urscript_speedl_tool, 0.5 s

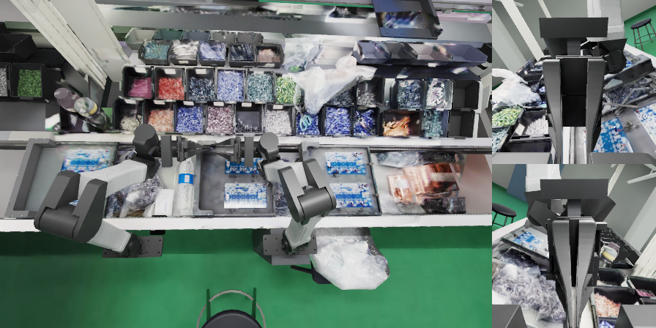R -68 721 290, -100 -3 -3, -2 -44 90, 24. L -93 720 290, 100 6 4, 1 44 -90, 2. Camera 956, 6 95 31, 100 -6 0

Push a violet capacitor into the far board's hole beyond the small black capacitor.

speedl(in_tool([-0.002, 0.000, 0.000, 0.00, -0.01, 0.00]), a=5) # right
rq_move(255) # right
speedl(in_tool([0.000, 0.000, 0.000, 0.00, 0.00, 0.00]), a=5) # left
rq_move(255) # left
